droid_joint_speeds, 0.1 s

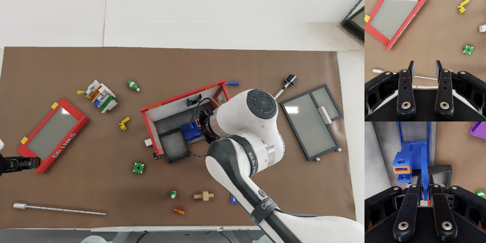R joints 19 10 9 -107 15 119 92, 518 -67 162, -7 24 -97, -94 -33 -2, 11. L joints -8 -26 5 -118 2 93 -4, 420 417 341, 0 0 -100, 6 -100 0, 38. Camera 451 20 890, 14 -2 -99, 0 -100 2

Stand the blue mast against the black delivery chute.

[0.00, 0.09, -0.01, 0.10, -0.01, 0.00, -0.01, 1.00, 0.00, 0.00, 0.00, 0.00, 0.00, 0.00, 0.00, 0.57]
